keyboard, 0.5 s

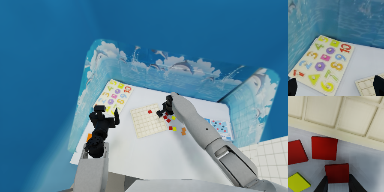R 174 896 374, 1 100 -1, -53 2 85, 24. L -194 619 273, -1 39 92, 100 1 1, 89. Base. Head 0 60. Camera 913, -1 87 50, 100 1 0

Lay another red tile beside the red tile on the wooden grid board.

R> d1 r3 x4
